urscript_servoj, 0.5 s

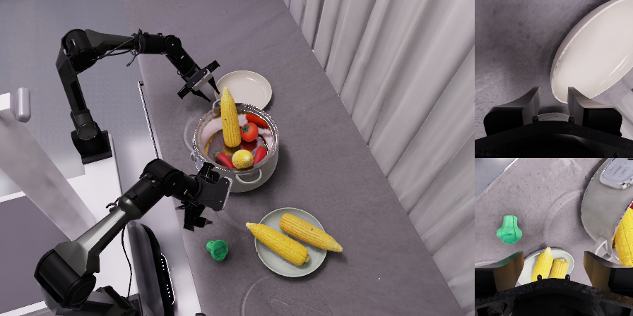R joints 32 81 -75 -11 67 72, 297 -158 165, 42 4 -91, 56 78 29, 84. L joints 10 100 -69 -35 44 113, 420 279 62, 49 -33 -81, 87 21 44, 33. Camera 216 -600 1073, 17 51 -84, 95 -32 0
servoj([0.5629, 1.4082, -1.3119, -0.1932, 1.1666, 1.2562]) # right
rq_move(5) # right
servoj([0.1678, 1.7489, -1.2051, -0.6099, 0.7716, 1.9693]) # left
rq_move(156) # left

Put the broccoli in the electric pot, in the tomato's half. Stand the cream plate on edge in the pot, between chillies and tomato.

servoj([0.5460, 1.4397, -1.1510, -0.3086, 1.1776, 1.4239]) # right
rq_move(4) # right
rq_move(160) # left
